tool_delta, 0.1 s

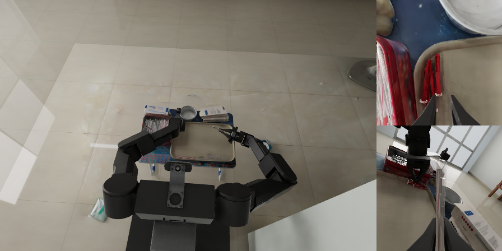R 207 1128 660, -90 5 44, 36 -47 80, 8. L -50 1211 724, 4 94 35, 99 0 -13, 15. Camera 1248, 1 85 52, 100 -1 0

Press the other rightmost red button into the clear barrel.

R500500500500500500496 L495500504500498500501
